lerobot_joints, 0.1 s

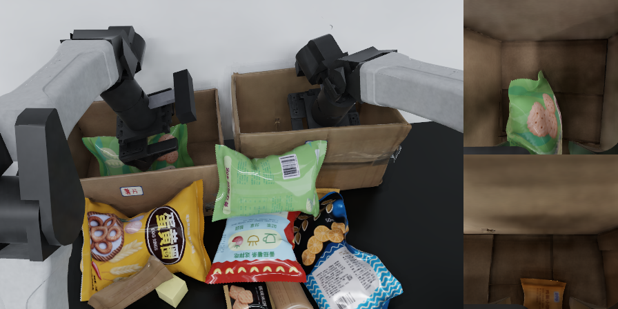R joints 25 133 114 -43 12 20, 485 -99 55, 50 0 -87, 4 -100 2, 74. L joints -7 125 114 -65 12 79, 471 251 100, 20 -24 -95, -98 -7 -19, 74. Camera -50 87 623, 69 -1 -73, -6 -100 -4
{"right_j1.pos": 25.0, "right_j2.pos": 132.6, "right_j3.pos": 113.7, "right_j4.pos": -43.5, "right_j5.pos": 12.3, "right_j6.pos": 19.6, "right_grip.pos": 100, "left_j1.pos": -6.8, "left_j2.pos": 124.9, "left_j3.pos": 113.5, "left_j4.pos": -65.0, "left_j5.pos": 12.3, "left_j6.pos": 79.1, "left_grip.pos": 100}

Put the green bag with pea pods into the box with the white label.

{"right_j1.pos": 25.8, "right_j2.pos": 128.1, "right_j3.pos": 121.0, "right_j4.pos": -52.9, "right_j5.pos": 14.1, "right_j6.pos": 19.5, "right_grip.pos": 100, "left_j1.pos": -5.8, "left_j2.pos": 120.9, "left_j3.pos": 118.7, "left_j4.pos": -72.3, "left_j5.pos": 12.2, "left_j6.pos": 79.1, "left_grip.pos": 100}
